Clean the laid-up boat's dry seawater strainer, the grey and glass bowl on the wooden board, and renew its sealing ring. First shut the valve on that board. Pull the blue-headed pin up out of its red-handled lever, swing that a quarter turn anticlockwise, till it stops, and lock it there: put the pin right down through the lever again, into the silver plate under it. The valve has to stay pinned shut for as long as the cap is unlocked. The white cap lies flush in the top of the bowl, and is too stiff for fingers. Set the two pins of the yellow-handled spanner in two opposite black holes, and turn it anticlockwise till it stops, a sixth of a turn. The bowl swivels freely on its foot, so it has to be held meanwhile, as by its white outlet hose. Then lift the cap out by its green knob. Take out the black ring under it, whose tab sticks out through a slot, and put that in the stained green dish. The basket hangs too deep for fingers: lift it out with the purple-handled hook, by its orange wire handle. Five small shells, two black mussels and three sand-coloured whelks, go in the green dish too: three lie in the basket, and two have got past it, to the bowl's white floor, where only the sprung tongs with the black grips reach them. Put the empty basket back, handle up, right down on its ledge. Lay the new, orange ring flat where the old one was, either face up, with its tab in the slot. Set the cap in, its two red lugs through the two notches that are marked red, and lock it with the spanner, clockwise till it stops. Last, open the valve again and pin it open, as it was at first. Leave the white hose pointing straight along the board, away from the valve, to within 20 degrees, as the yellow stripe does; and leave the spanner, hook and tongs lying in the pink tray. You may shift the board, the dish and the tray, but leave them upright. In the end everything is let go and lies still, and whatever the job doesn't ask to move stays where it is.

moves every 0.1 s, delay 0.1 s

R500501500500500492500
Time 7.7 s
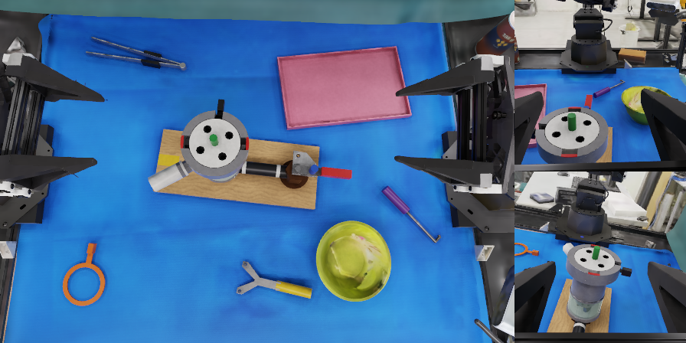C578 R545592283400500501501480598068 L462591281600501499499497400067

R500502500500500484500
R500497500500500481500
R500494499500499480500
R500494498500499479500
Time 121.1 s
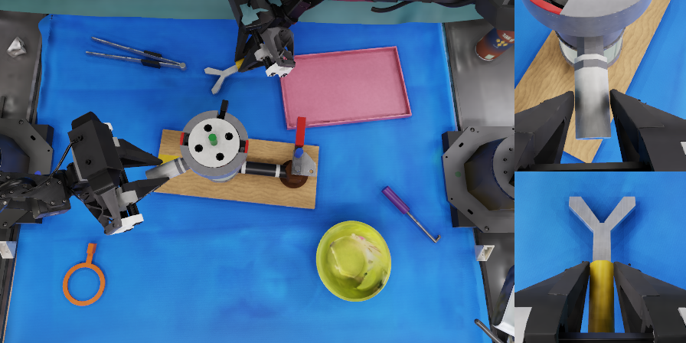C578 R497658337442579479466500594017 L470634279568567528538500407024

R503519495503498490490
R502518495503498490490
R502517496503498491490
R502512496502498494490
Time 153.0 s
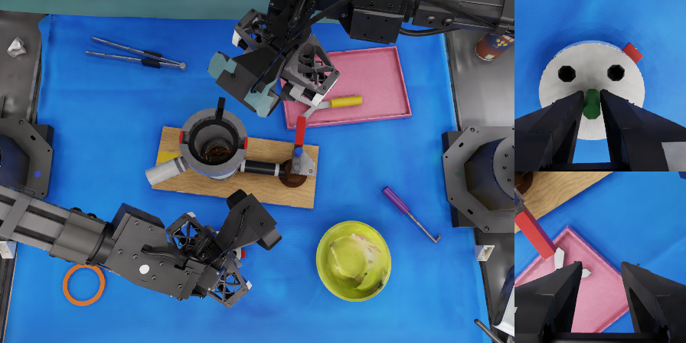C578 R511629310490599493419496558028 L491659247513599510565499424010

R476479491501486500500 L492508499502500503491
R480481492501488501500 L492508499502500503491
R480481492501487501500 L493507499
R480482491501487500500 L495505499
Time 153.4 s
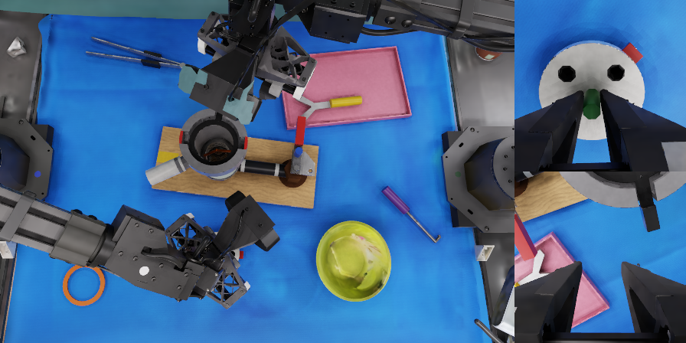C578 R502624307493599492409497542028 L490660247512599511565501424010

R484484491501489500500 L498503500
R486486492500491500500
R488490493500493500500
R490492493500493500500
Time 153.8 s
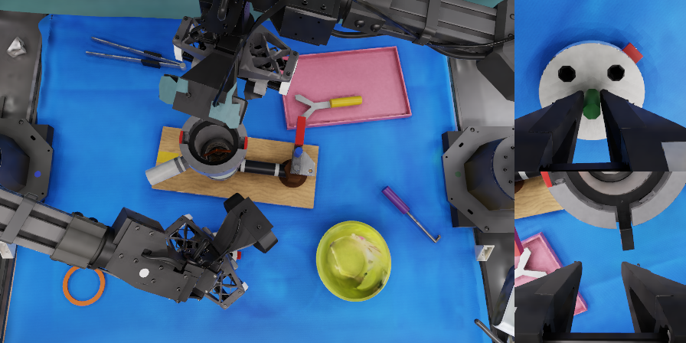C578 R497621305496600491405499531028 L489661247511599511565502424010

R491492492500494500500
R491491491500494500500
R491491491500494500500
R492491492500494500500
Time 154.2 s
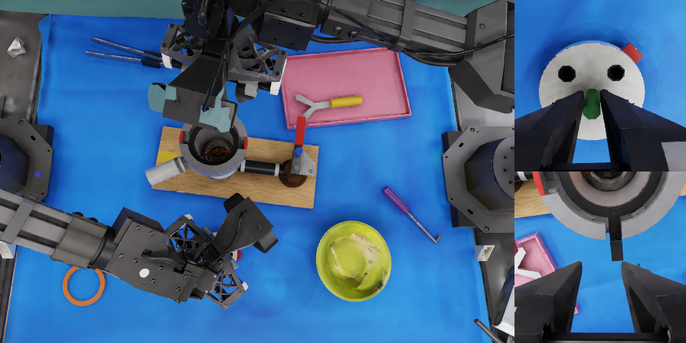C578 R495621304500600490403502524028 L489661247511599511565502424010

R494491495500496501500
R496491496500498502500
R498491497
R498490497
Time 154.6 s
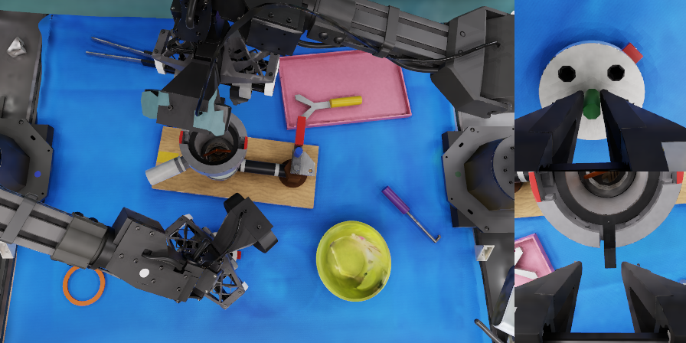C578 R493621303501599490402503521028 L489661247511599511565502424010

R498491497
R499491497
R499493497
R499494498
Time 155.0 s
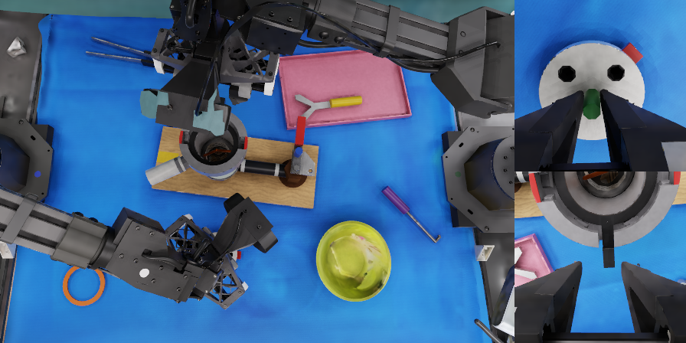C578 R493621303501599490402503521028 L489661247511599511565502424010

R499494499
R500496500
R501498500
R501498500
